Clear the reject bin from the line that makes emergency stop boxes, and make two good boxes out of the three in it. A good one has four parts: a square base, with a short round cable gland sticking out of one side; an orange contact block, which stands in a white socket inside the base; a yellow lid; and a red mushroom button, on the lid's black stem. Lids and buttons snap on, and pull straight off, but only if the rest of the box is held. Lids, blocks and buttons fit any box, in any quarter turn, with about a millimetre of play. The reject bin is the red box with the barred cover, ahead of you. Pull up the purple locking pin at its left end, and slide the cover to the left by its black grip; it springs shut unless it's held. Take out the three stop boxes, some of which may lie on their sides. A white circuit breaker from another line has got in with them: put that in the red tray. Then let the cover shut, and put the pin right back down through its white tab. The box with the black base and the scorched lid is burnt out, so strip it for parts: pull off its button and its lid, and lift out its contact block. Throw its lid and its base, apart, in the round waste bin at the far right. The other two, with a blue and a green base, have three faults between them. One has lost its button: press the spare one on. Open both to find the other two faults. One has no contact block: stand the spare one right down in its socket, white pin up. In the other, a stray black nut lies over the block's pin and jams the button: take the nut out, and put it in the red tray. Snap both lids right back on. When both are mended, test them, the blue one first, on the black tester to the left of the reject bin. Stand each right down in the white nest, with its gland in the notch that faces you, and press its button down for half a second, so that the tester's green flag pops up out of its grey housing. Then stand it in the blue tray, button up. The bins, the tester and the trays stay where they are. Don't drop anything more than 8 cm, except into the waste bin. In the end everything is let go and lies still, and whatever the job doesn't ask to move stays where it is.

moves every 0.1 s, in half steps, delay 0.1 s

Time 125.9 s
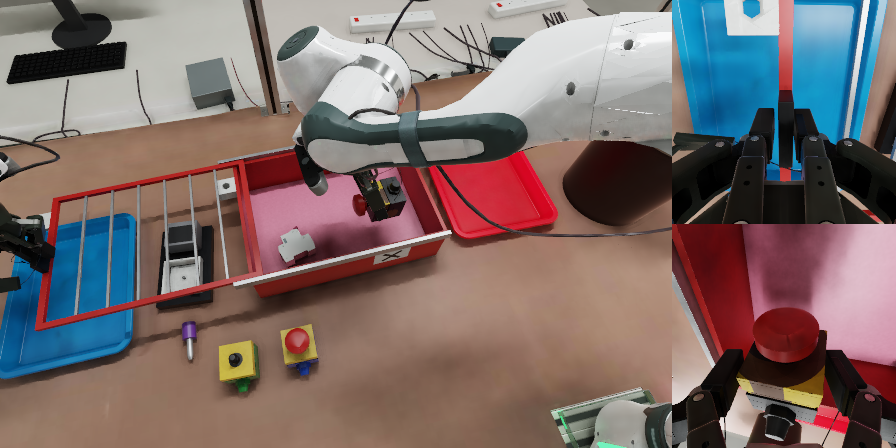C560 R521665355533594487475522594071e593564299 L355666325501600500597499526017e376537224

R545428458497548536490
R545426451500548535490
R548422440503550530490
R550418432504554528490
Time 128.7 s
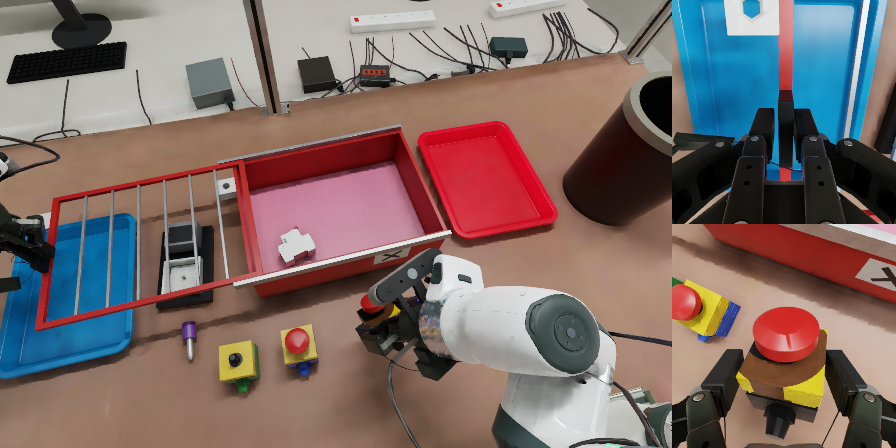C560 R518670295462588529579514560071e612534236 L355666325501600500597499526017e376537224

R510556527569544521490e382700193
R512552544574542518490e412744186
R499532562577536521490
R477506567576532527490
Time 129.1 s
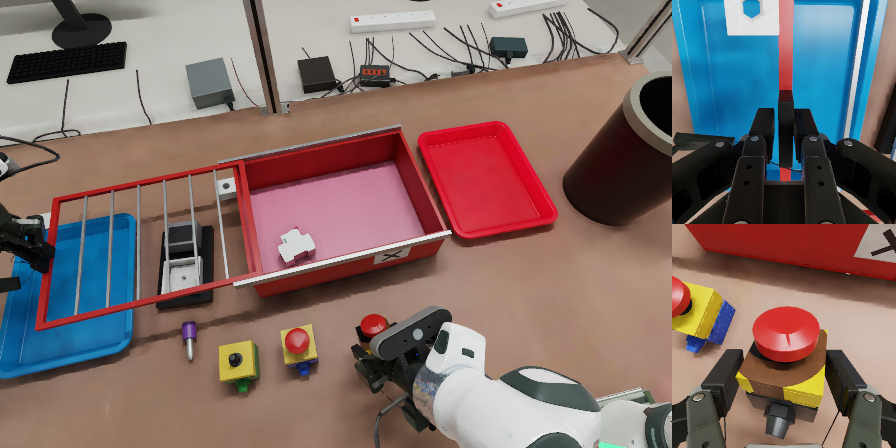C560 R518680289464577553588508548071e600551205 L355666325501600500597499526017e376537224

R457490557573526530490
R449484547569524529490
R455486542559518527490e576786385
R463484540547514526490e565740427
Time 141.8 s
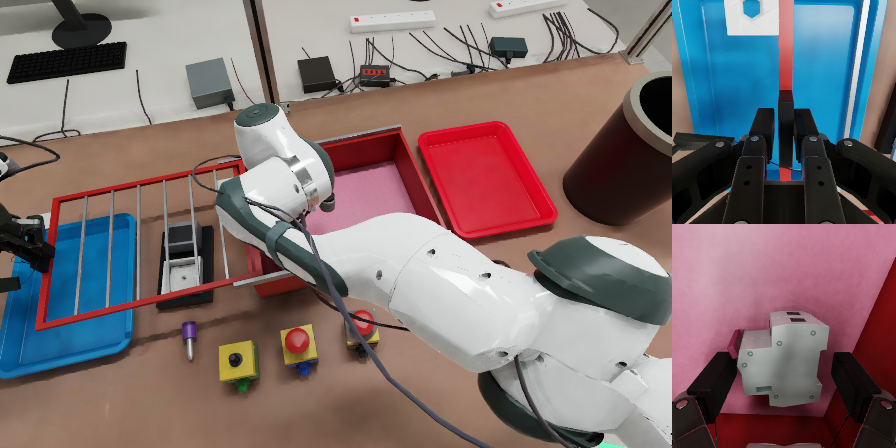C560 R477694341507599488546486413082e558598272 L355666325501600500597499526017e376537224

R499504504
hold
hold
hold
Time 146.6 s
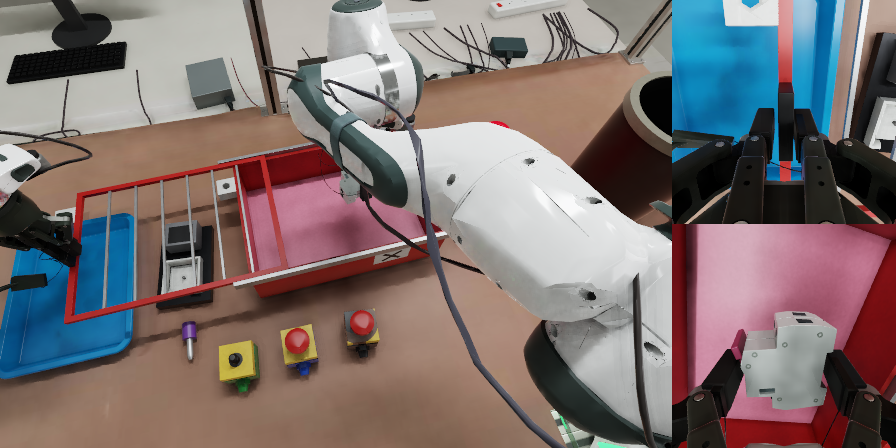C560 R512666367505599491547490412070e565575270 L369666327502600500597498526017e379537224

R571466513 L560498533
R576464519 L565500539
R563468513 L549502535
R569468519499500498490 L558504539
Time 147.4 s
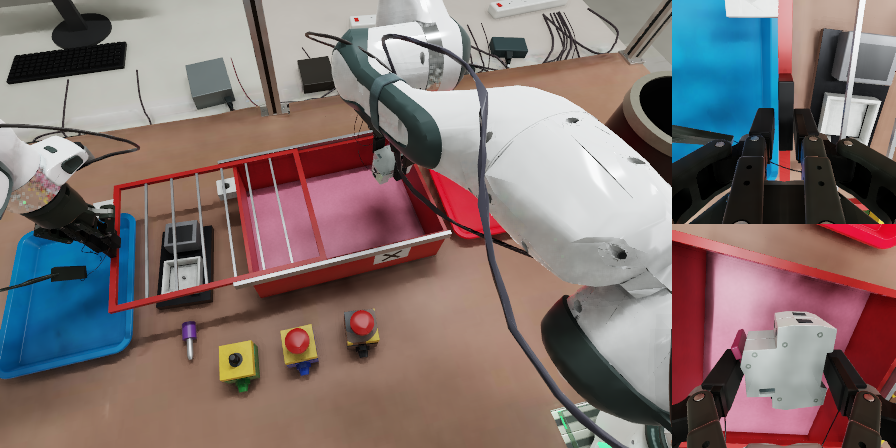C560 R529661376504600491546490412070e569571273 L388665330503600501597497526017e383537225

R560476517 L549510543
R567476523 L559510545
R574478526e511486507 L567510547
R559480519e508490502 L551510543
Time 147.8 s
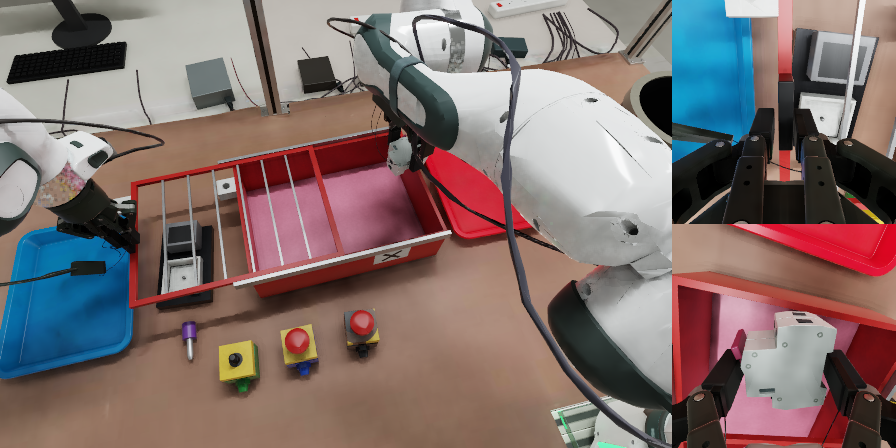C560 R538660381503600491547491412070e570570275 L397665333503600501596497526017e385539227

R566482524 L561510546
R569486527 L571510548
R578490534501500496490 L582510551
R589494540 L592510553
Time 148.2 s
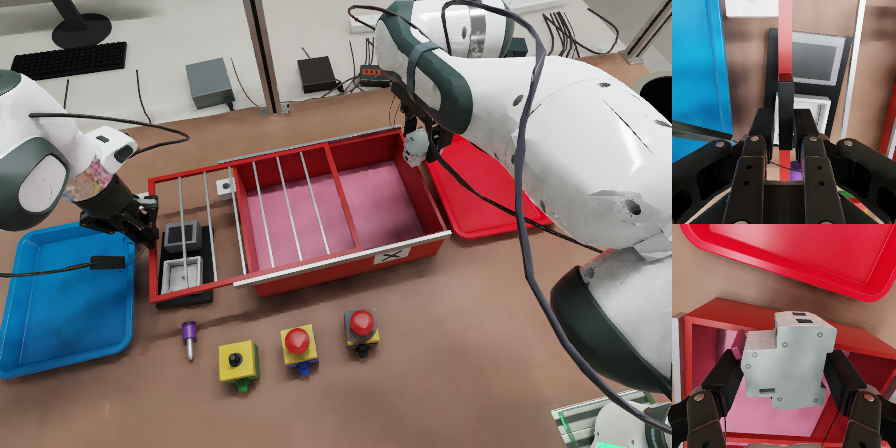C560 R547659386503600492547491412070e572569278 L406664335502600501596497526017e388540230

R567494529 L567512547
R567498531 L567514547
R566502533 L569514548
R550502523 L553514544
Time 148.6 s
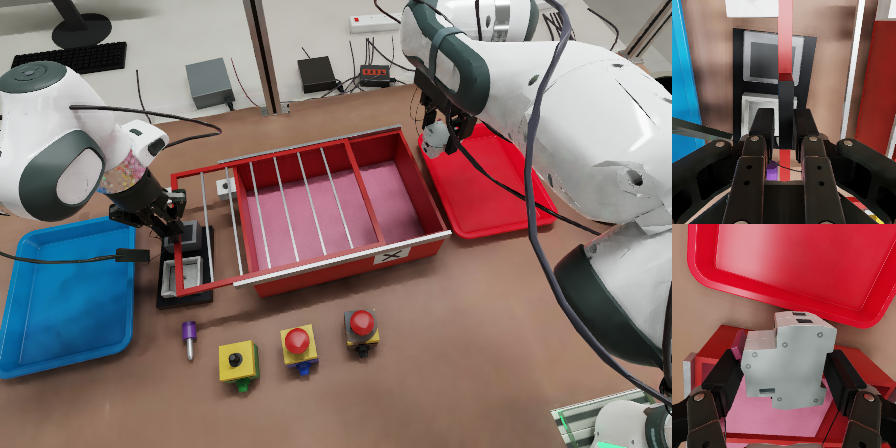C560 R558660392503600491547491412070e574569282 L417664338502600501597497526017e391543233

R559512529503500497490 L563514546
R564522534 L571514546
R553522527 L559514543
R556532530 L565514545
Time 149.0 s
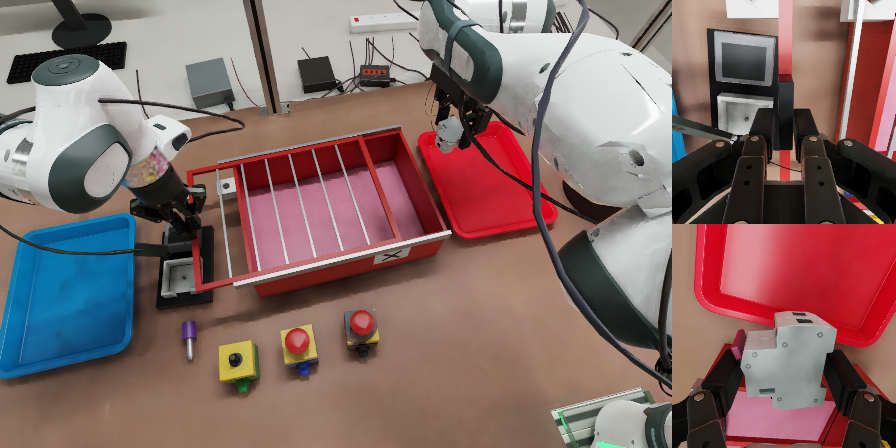C560 R567661396503600492547492412070e576570285 L426664341502600500597498526017e394545236

R559542535 L569514546
R552540533 L561514544
R549554535 L569516546
R547564536 L573516545
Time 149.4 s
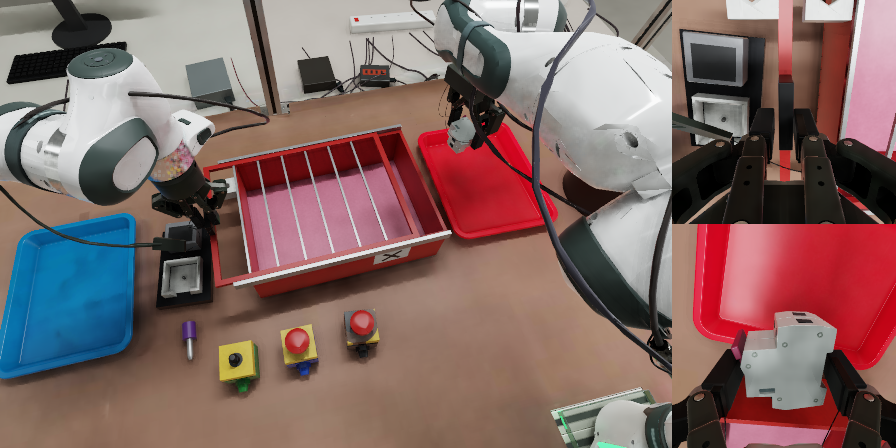C560 R575666400503600492547492412070e578571289 L435664343502600500597498526017e397548238

R536560531 L566516543
R530570528503498497490 L566516543
R526576527 L566518543
R515558522 L549518537
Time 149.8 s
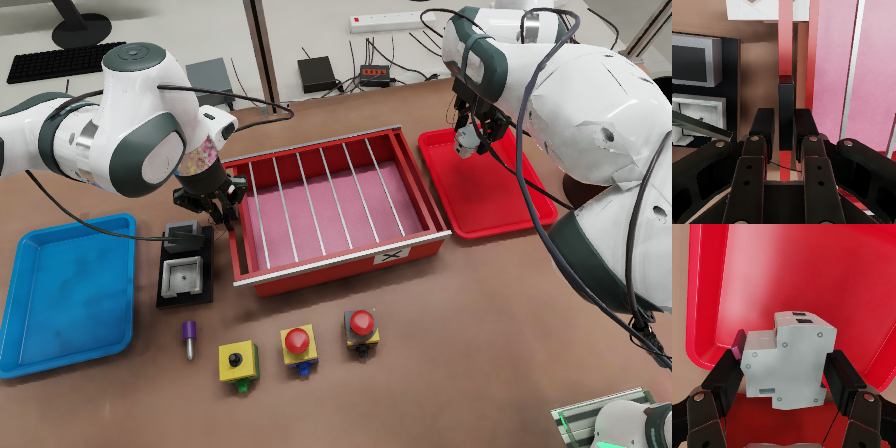C560 R582676404503600492547492412070e578575294 L444664346502600500597498526017e400552241

R514560520 L533518533
R510556519504500499490 L518518527
R508554518 L511516523
R506550516e489542512 L509516521
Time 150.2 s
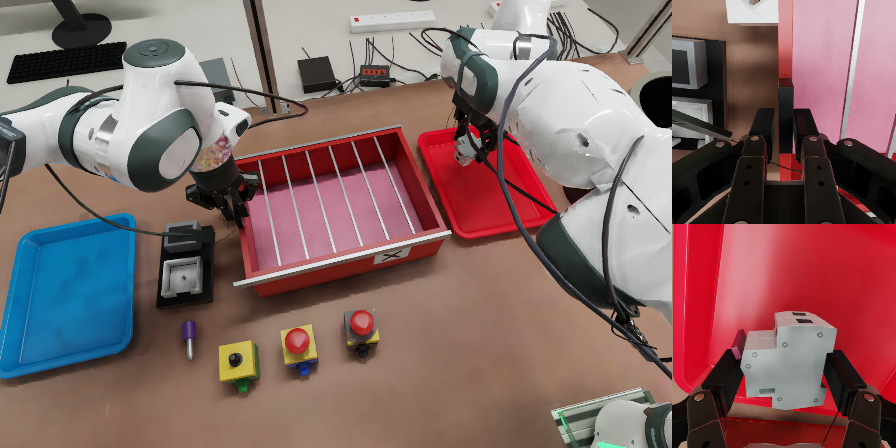C560 R584685406503600493547493412070e578580296 L448664348502600500597498526017e402554243

R507544512 L507516520
R505538512 L507516520
R503530511 L510510519
R500518510 L509502515
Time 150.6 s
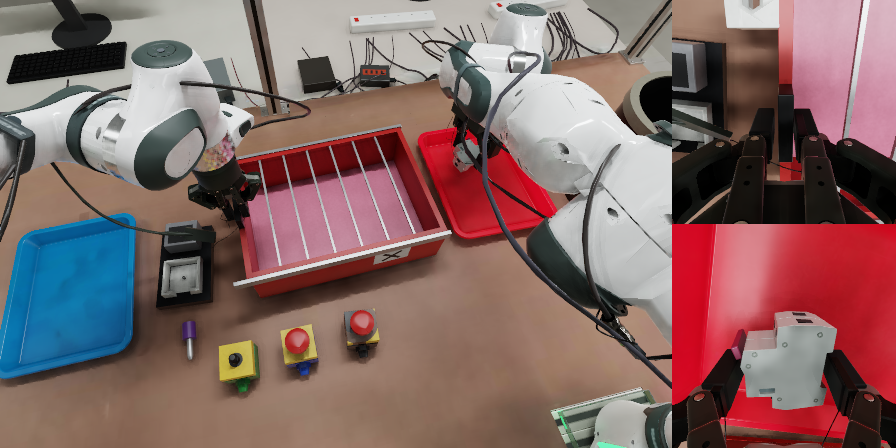C560 R586692406502600493547493412070e577583298 L448666349501600499597499526017e403556245

R497510512 L506494508
R495508511 L504490501
R495512511 L502490499
R495514511 L501492496
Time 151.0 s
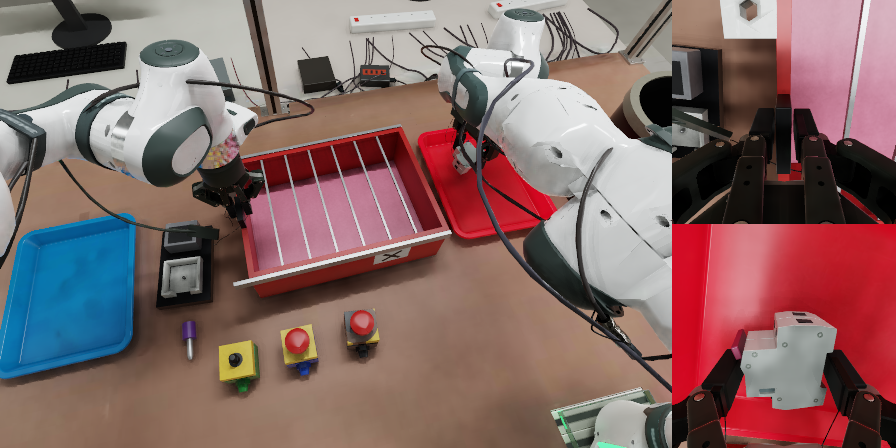C560 R586694406503600494547493412070e577585298 L449667351501600500597500526017e404558247

R497518512 L499494494
R497522512 L500496492
R497518512 L500496492
R497514512 L500496492
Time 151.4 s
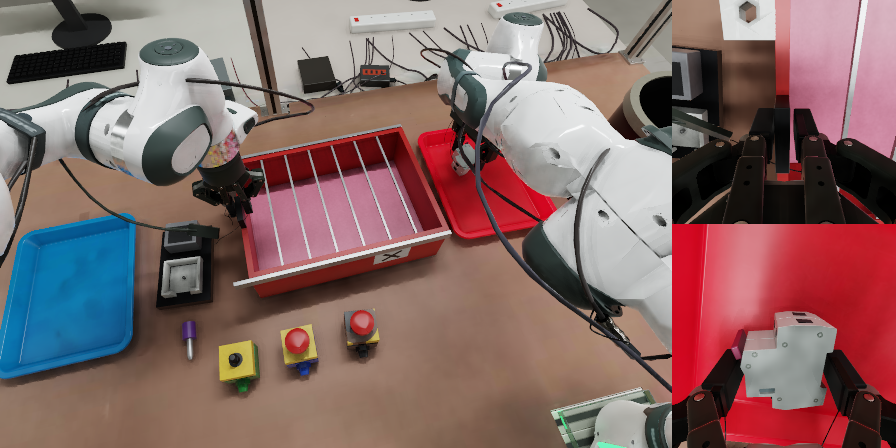C560 R586696406502600494546493412070e577585298 L449666351501600500597499526017e404558247

R497508512 L499496494
R497506512 L499498494
R497506512 L499500494
R497506512 L499500494
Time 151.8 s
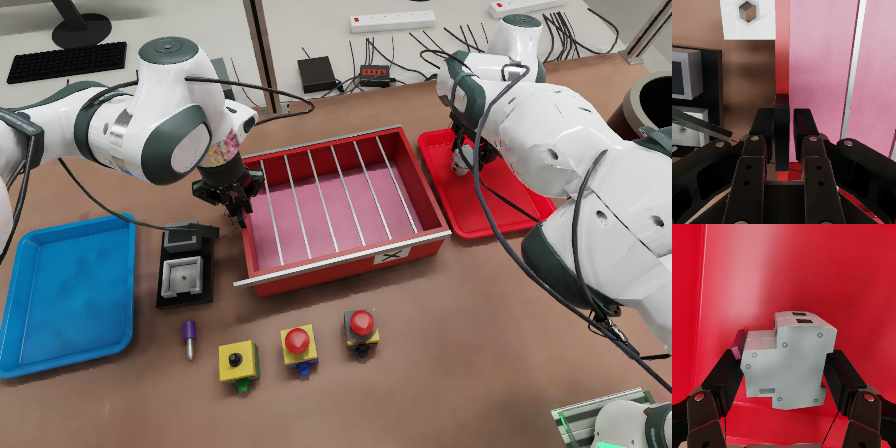C560 R586696406502600494547493412070e577586298 L449666351501600500597499526017e404558246

R500506508 L499502494
R501506504 L499502496
R502506500
R503506497
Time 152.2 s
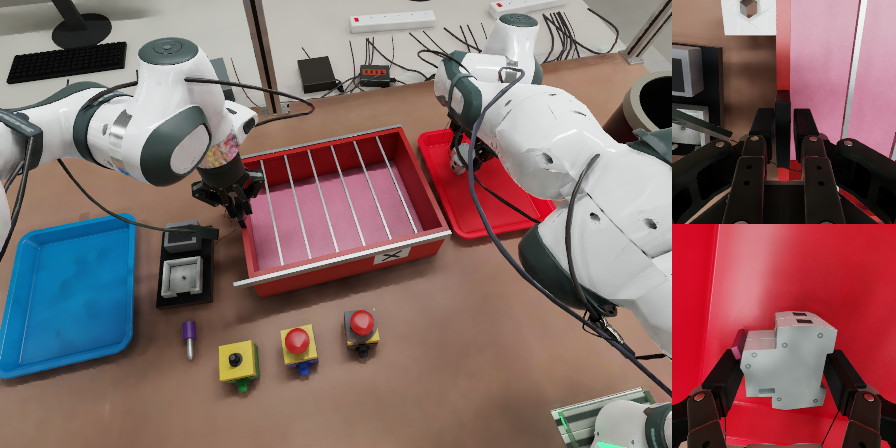C560 R585696408503600495547494412070e577587299 L449666350501600500597500526017e403558246

R503506497
R503506495
R503506495
R503506495
R503506495
R503506495
R503506495
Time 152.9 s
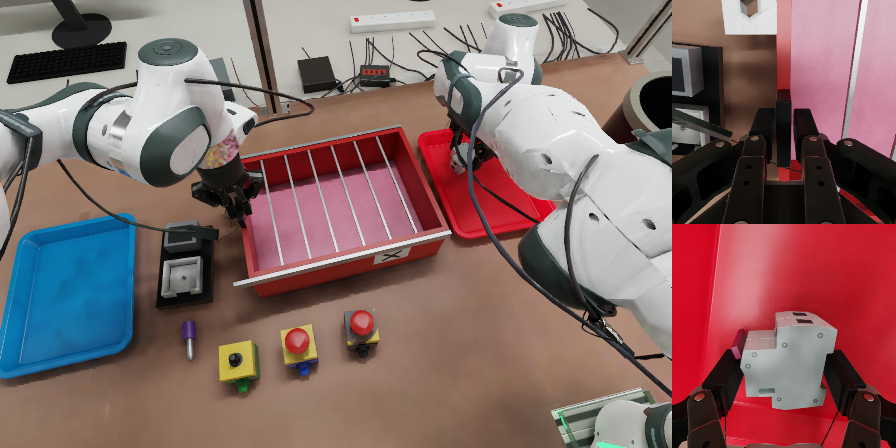C560 R585696408503600495547494412070e577587299 L449666350501600500597499526017e403558246

R503506495
R503506495498502500514 L500500500500500500534
R503506495498502500513 L500500500500500500534
R503506495498502500513 L500500500500500500533
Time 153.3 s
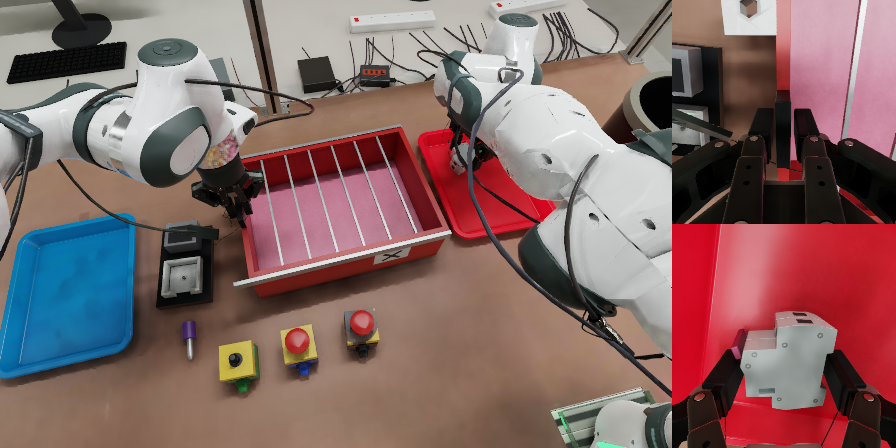C560 R585696408503600495547494412072e577588299 L449666350501600500597499526024e403558246

R503504495498500500508 L500500500500500500521
R503498497 L500500500500500500510
R499490498
R496488499
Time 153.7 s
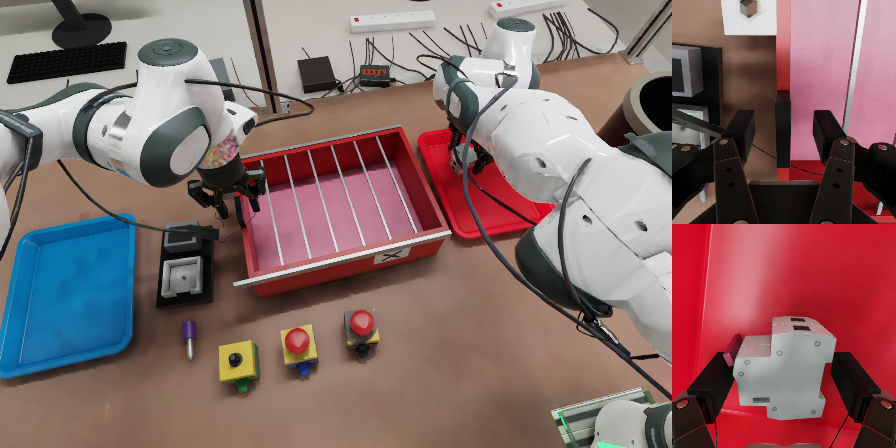C560 R586699408504600495547493412082e576589299 L449666350501600500597499526051e403558246

R497488497
R497490495
R498492493
R498494493
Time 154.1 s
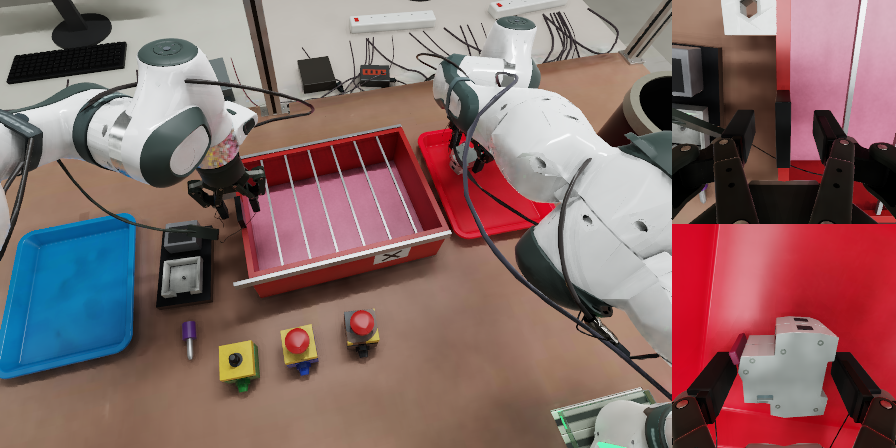C560 R586698408504600495547494412082e576589299 L449666350501600500597499526051e403558246

R498494493
R498494493
R497494495
R498476491
R499460489500496500500
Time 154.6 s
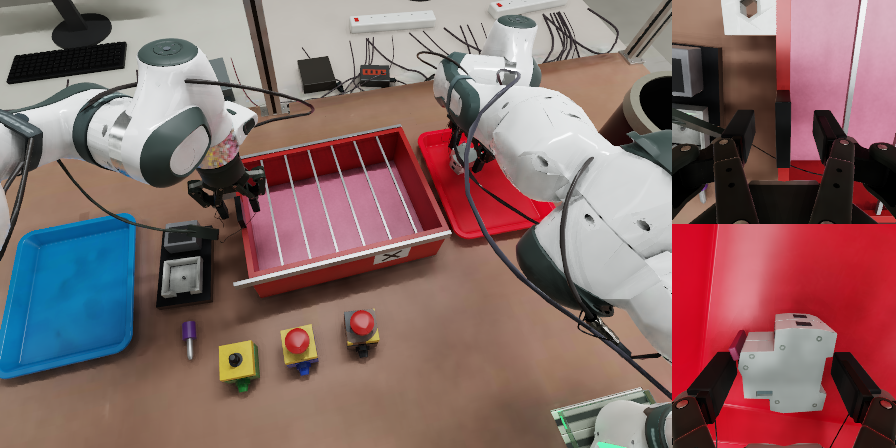C560 R585697408503600495547494412082e577588299 L449666350501600500597499526051e403558246

R495438464500484500500 L499480498
R491422438500470498500 L499460498498500500500
R486416406501462496500 L492434484488500497500
R482418382501460496500 L485412468481500495500
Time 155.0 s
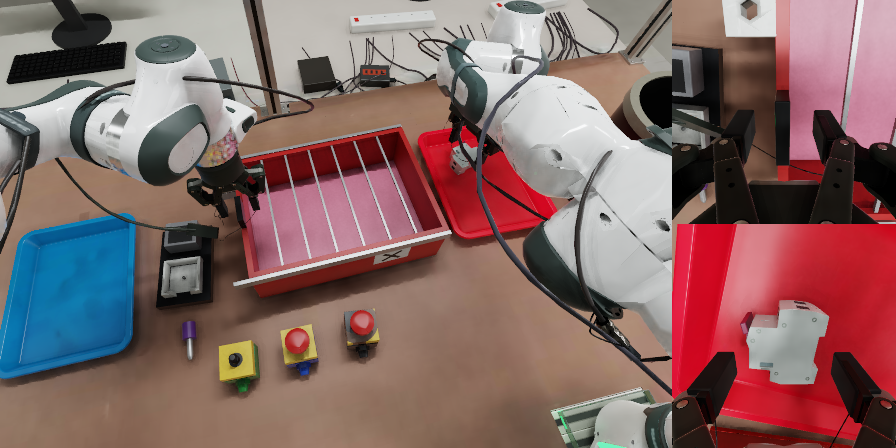C560 R583688407502600495555495417082e576583295 L449664350501600500597499526051e403557245

R481430376500460498500 L474420446475500494500
R486444381500462498500 L469438435475502492500
R497460404503470497500 L471462435478504490500
R503466414505470497500 L469492424478504490500
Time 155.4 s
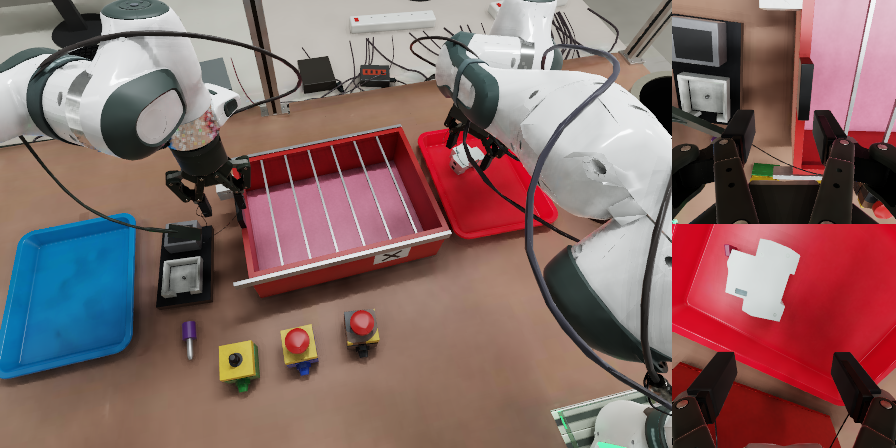C560 R578676392502600495570495429082e573571282 L444653343502600491596501528051e400552242

R504466418505468497500 L468510414476506490500
R504468425505470497500 L472516415478506490500
R498466423505470497500e510448416 L470522412478506490505
R496466423505470497500e515448413 L470524412480504491505
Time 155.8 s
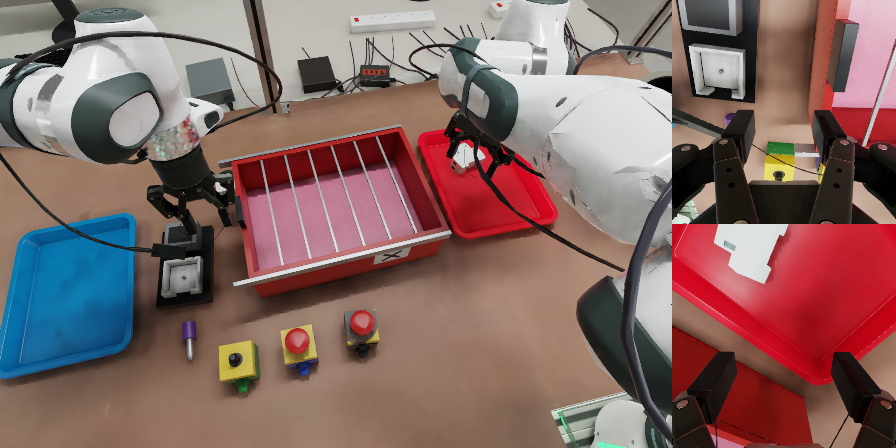C560 R576670381502600496580496440082e573563271 L439655333504598481596502527051e397549239

R498468425505470497500 L472524415480504489500
R496468425505470497500 L470528414480504489500
R496470425505470497500 L470532414480504489500
R495470427505470497500 L469536416480504489500
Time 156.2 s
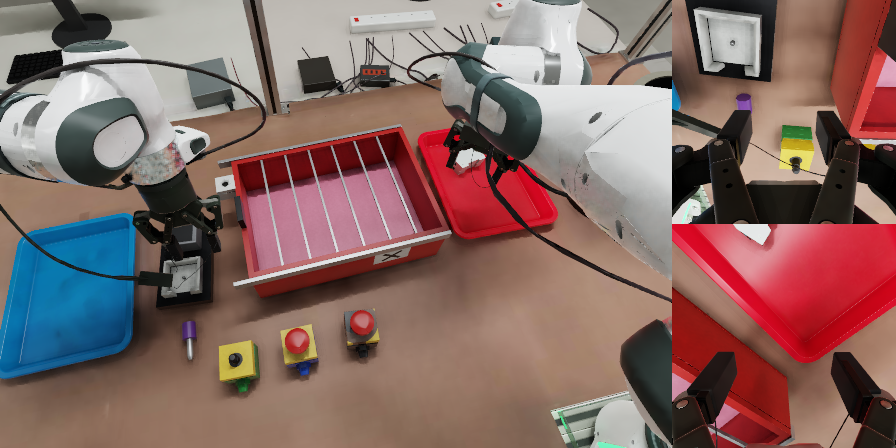C560 R573665371502600496588497452082e575557260 L433660322506596471596502527056e395546237

R495472427507470498500 L473542419482504489500
R495472429506468499500 L474546422482504489500
R495472429506468499500 L477548426482502487500
R500484449504476499500 L488532450488502489500
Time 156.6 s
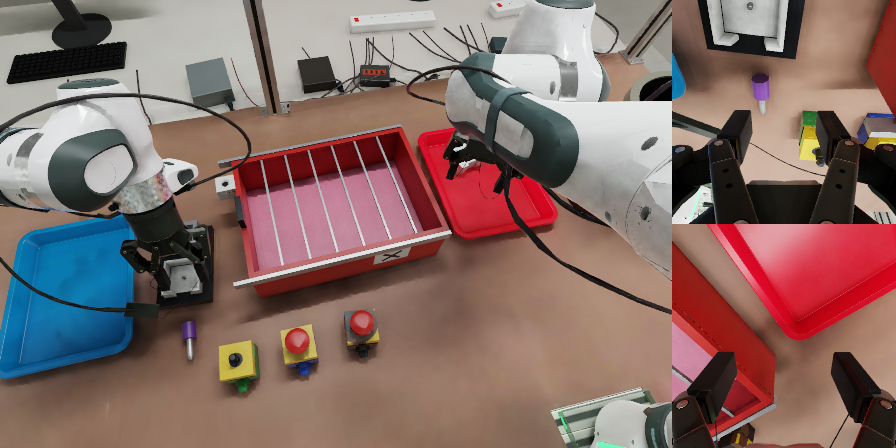C560 R571659361501600498594498465082e578552250 L427668309507592462596503526056e393545236

R499484446504476499500 L489536454488502489500
R498482442505472497500 L490542456486502488500
R498480442505472497500 L492544457486502488500
R492476430505468497500 L491560461484502488500
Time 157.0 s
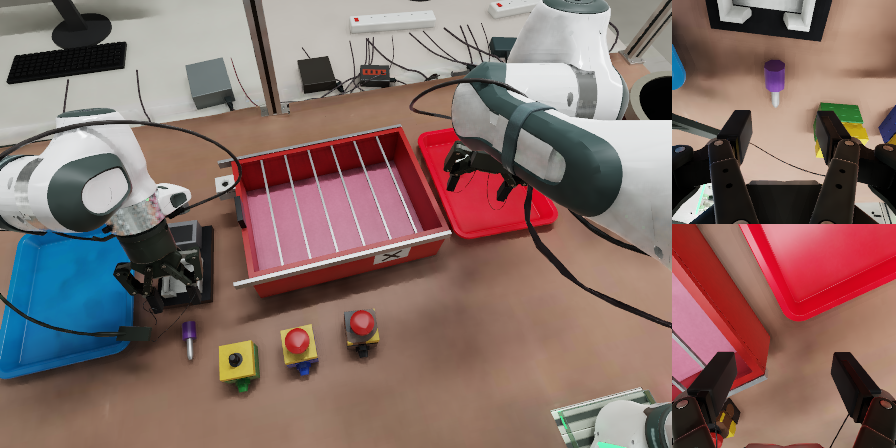C560 R569655353500600498597499476082e582549241 L423674301509589455596503526056e391545236

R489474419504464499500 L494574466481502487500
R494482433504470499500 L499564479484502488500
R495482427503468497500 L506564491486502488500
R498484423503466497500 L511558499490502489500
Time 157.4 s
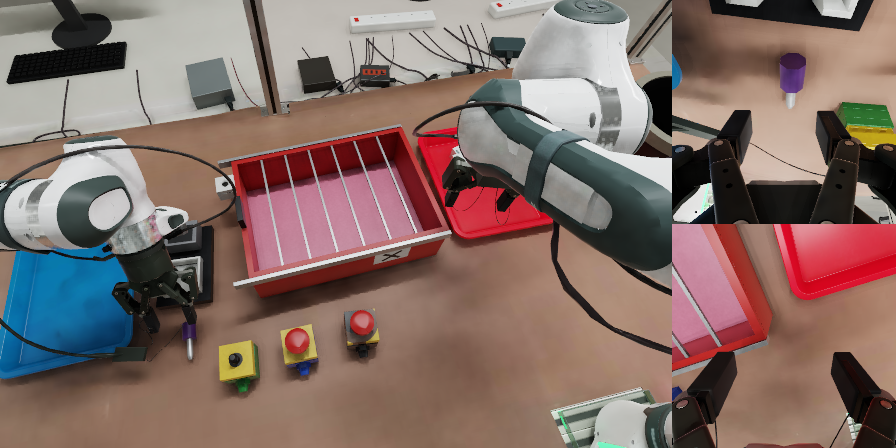C560 R565651342499600499600501491082e587546231 L420683294511585448596504526056e391548240

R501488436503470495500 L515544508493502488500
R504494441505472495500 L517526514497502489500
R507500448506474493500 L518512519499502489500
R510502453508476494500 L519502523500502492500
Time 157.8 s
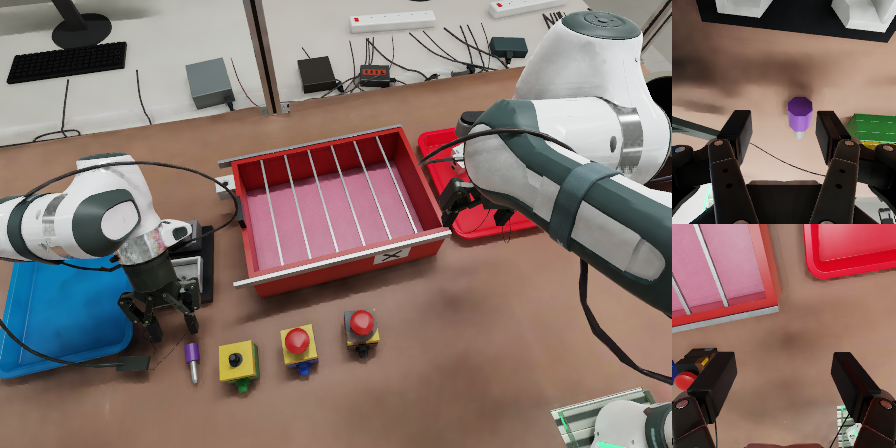C560 R561650332496600497600504506082e592545223 L419690291512583445597504526056e391551243

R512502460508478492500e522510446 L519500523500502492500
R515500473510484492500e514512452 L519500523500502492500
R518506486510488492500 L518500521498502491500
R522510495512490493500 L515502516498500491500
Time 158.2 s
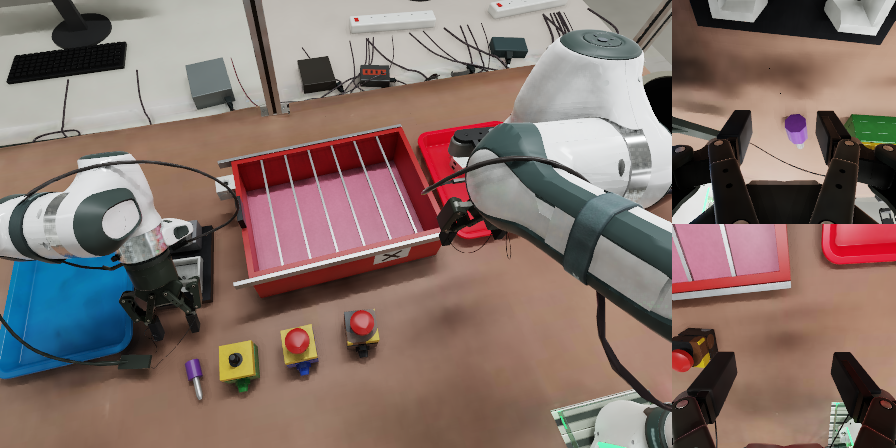C560 R560650325496600495599505515082e596544220 L420690293512583445597502525056e391552244

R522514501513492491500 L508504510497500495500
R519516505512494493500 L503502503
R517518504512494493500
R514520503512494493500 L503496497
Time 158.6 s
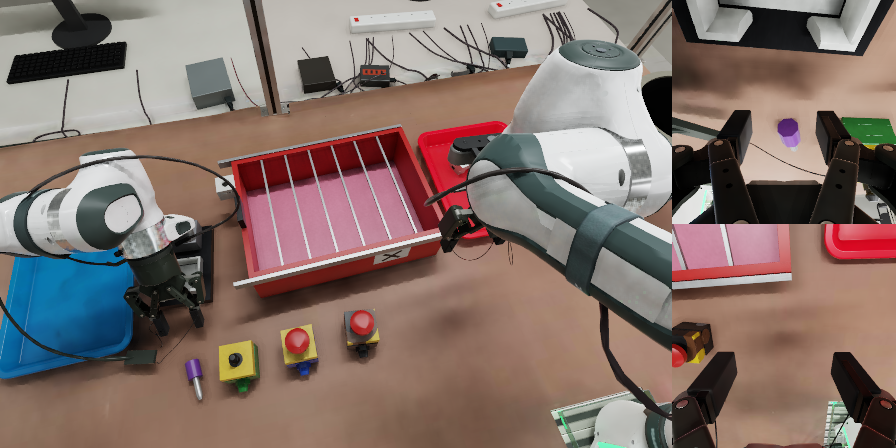C560 R561652323497600495598504518082e596544219 L421690295514582445597500525056e390553246

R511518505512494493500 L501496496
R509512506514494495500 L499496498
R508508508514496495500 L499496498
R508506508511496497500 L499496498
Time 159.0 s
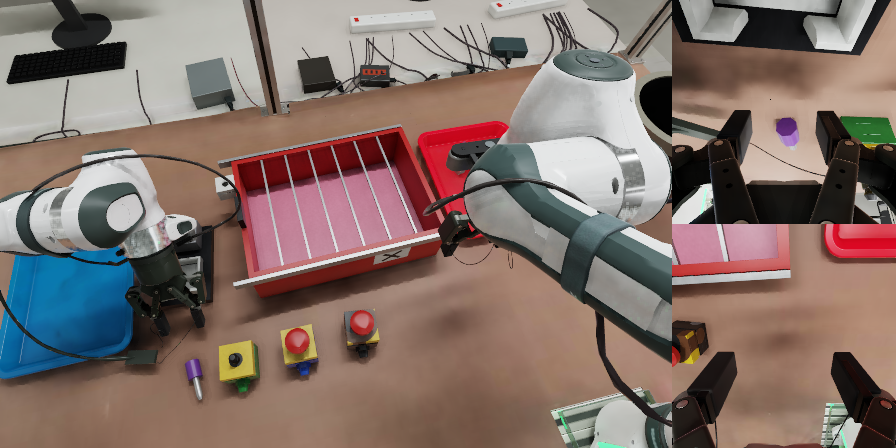C560 R561654323498600495598503519082e596544218 L422690295515582444597500525056e390554246

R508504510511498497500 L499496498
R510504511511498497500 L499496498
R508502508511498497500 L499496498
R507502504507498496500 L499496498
